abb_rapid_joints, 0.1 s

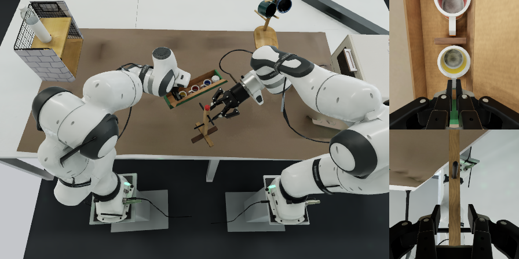R joints 17 -15 6 -146 67 100 49, 258 -50 201, -46 78 -43, -86 -51 0, 42. L joints 56 -9 -94 -137 -19 143 40, 428 120 49, 5 -8 -100, -87 -49 -1, 8. Camera -203 21 1079, 40 0 -92, 1 -100 0
T_ROB_R: MoveAbsJ [16.9,-15.0,5.7,-145.9,67.0,99.7,48.9], vmax, fine, tool0;
T_ROB_R: g_MoveTo 42.0;
T_ROB_L: MoveAbsJ [55.7,-9.3,-94.1,-136.8,-18.8,142.7,39.8], vmax, fine, tool0;
T_ROB_L: g_MoveTo 7.6;

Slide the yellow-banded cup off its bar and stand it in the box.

T_ROB_R: g_MoveTo 42.3;
T_ROB_L: MoveAbsJ [60.1,-10.0,-98.7,-135.4,-19.6,141.9,39.8], vmax, fine, tool0;
T_ROB_L: g_MoveTo 0.0;
